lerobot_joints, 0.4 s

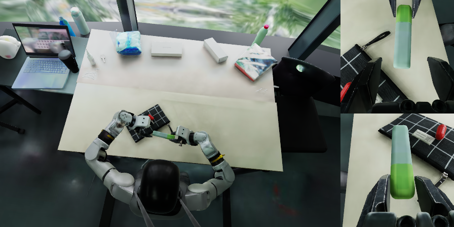R joints -39 -48 28 -13 32 34 55, 269 -22 81, 10 84 -54, 99 -13 -1, 26. L joints -57 63 -41 4 -35 22 -75, 279 79 114, -6 -75 -66, -100 8 1, 51. Camera -11 -25 1065, 38 3 -92, 11 -99 2
{"right_j1.pos": -38.8, "right_j2.pos": -48.2, "right_j3.pos": 28.4, "right_j4.pos": -13.1, "right_j5.pos": 31.7, "right_j6.pos": 34.4, "right_j7.pos": 54.6, "right_grip.pos": 32, "left_j1.pos": -57.1, "left_j2.pos": 63.2, "left_j3.pos": -40.5, "left_j4.pos": 3.6, "left_j5.pos": -35.1, "left_j6.pos": 21.8, "left_j7.pos": -74.7, "left_grip.pos": 62}

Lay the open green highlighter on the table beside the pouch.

{"right_j1.pos": -41.6, "right_j2.pos": -46.9, "right_j3.pos": 29.7, "right_j4.pos": -10.2, "right_j5.pos": 30.9, "right_j6.pos": 32.5, "right_j7.pos": 57.6, "right_grip.pos": 0, "left_j1.pos": -57.1, "left_j2.pos": 63.2, "left_j3.pos": -40.5, "left_j4.pos": 3.6, "left_j5.pos": -35.1, "left_j6.pos": 21.8, "left_j7.pos": -74.7, "left_grip.pos": 63}
